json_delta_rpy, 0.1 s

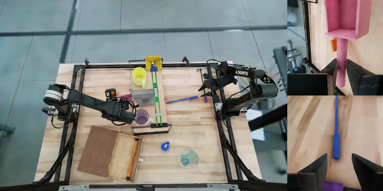R 141 -338 49, -16 69 -70, 98 21 -2, 35. L 71 196 108, 70 14 -70, -70 -9 -71, 14. Camera -304 5 1036, 40 1 -92, -1 -100 -2

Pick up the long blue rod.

{"right": {"position": {"x": -1.4, "y": -0.1, "z": -1.5}, "rotation": {"roll": 1.7, "pitch": 0.1, "yaw": 0.0}}, "left": {"grip": 0.00}}
